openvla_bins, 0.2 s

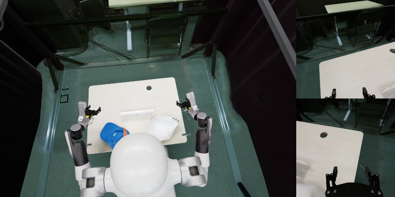R 261 18 1182, -30 -47 83, 93 -34 14, 69. L -399 69 1147, 13 -54 83, 99 16 -5, 69. Camera 1275, -2 -37 -93

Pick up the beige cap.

124 128 127 123 128 119 255 128 128 128 128 128 128 255
